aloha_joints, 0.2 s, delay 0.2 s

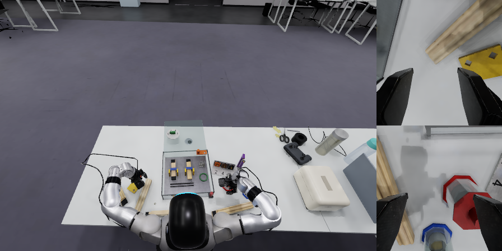R joints -60 -101 65 -27 28 26 63, 220 -223 118, 9 17 -98, 100 -1 9, 60. L joints -78 80 -88 29 1 -66 -55, 275 239 109, 11 -25 -96, -49 83 -27, 42. Camera -108 13 1027, 65 -3 -76, -3 -100 2
[-1.362, 1.389, -1.529, 0.512, 0.016, -1.156, -0.961, 0.49, -1.051, -1.770, 1.138, -0.476, 0.484, 0.459, 1.102, 0.70]

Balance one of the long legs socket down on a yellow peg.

[-1.349, 1.387, -1.525, 0.512, 0.025, -1.158, -0.953, 0.50, -0.934, -1.842, 1.244, -0.785, 0.128, 0.668, 1.052, 0.70]
